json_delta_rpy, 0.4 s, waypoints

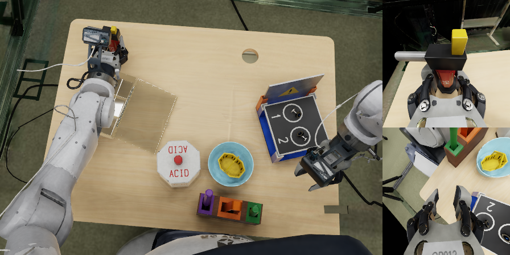R 288 -210 121, -54 45 -71, 76 62 -19, 36. L 659 311 69, 98 -5 -21, -6 -100 -4, 34. Camera 125 50 1030, 29 2 -96, 8 -100 0

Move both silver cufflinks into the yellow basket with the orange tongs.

{"right": {"position": {"x": 0.1, "y": 0.1, "z": 0.1}, "grip": 0.28}, "left": {"position": {"x": -1.0, "y": -7.4, "z": -1.9}, "rotation": {"roll": 0.0, "pitch": 0.3, "yaw": -1.0}, "grip": 0.00}}
